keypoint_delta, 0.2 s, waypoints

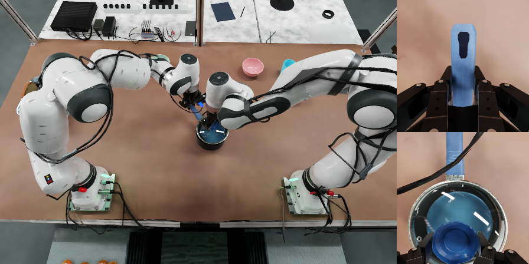R 81 916 479, 1 100 -1, 78 0 63, 63. L -37 966 627, 0 100 0, 79 0 61, 28. Camera 1054, 1 90 43, 100 -1 0

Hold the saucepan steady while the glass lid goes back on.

R500506497528500528465500476 L500500500478500483522500517
